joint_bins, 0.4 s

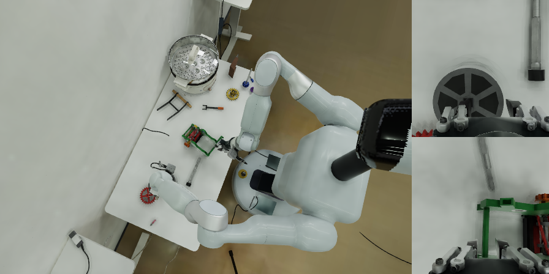R joints 38 76 -112 113 100 -26 41, 419 -25 78, 45 14 -88, 88 -26 40, 27. L joints -40 -72 130 -61 -63 9 46, 584 266 78, 0 0 -100, -100 2 0, 51. Camera 390 213 1336, 9 -21 -97, -93 -37 0

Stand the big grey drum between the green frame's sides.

128 128 128 128 128 128 128 76 128 128 128 129 128 127 129 133
